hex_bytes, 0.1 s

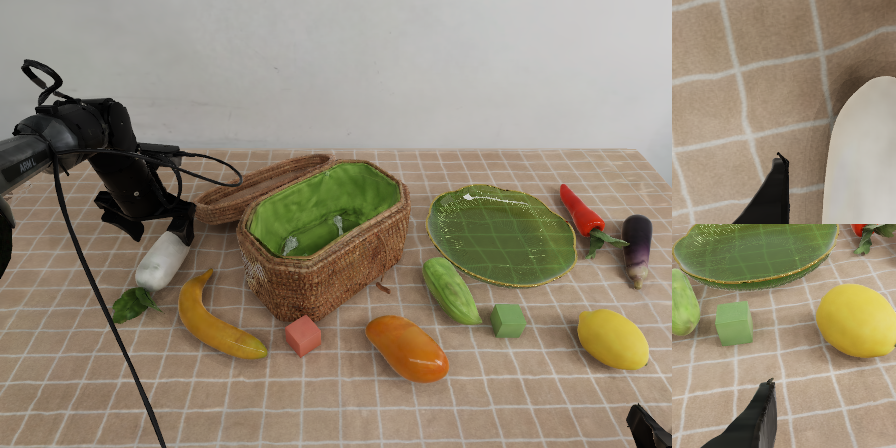R 342 399 157, 7 38 92, 99 7 -10, 99. L -269 457 476, 4 98 20, 98 0 -18, 79. Camera 516, 1 67 74, 100 -1 0

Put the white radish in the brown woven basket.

8008008008008008000007F480683C8058007F4373
